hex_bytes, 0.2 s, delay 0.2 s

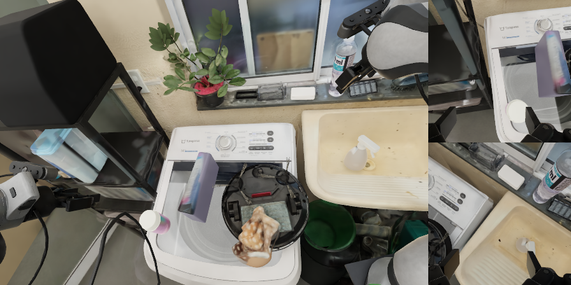R 280 454 508, -12 92 37, 91 -5 41, 88. L -495 498 289, 19 83 53, 95 -1 -32, 88. Camera 998, -18 76 62, 97 23 0

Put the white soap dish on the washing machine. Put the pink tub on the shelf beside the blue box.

8D486191B8497786943827058308EB7228CC95D000
